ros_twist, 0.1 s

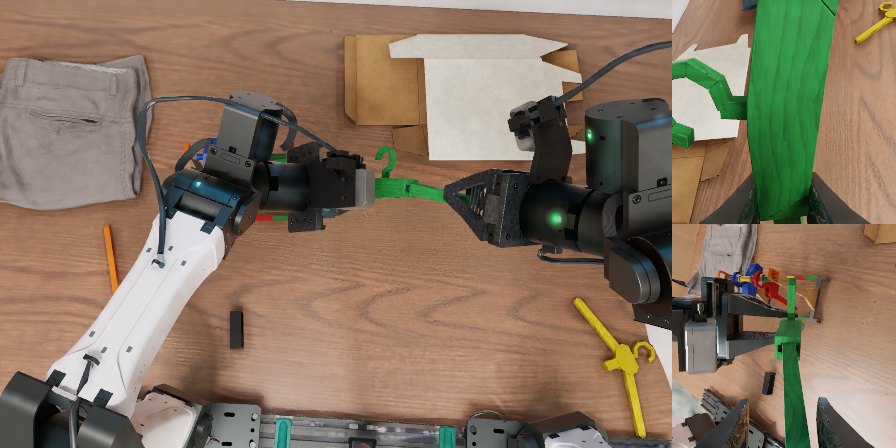R 261 -80 358, 37 63 -68, 25 -77 -58, 32. L 304 25 237, 20 -82 -54, -97 -8 -24, 22. Camera 48 39 921, 29 2 -96, 6 -100 0

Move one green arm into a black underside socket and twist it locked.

right_twist: {linear: {x: -0.002, y: -0.002, z: -0.007}, angular: {x: 0.00, y: 0.00, z: 0.00}}
right_gripper: {position: 0.032}
left_twist: {linear: {x: 0.000, y: 0.000, z: 0.000}, angular: {x: 0.02, y: -0.01, z: 0.02}}
left_gripper: {position: 0.007}
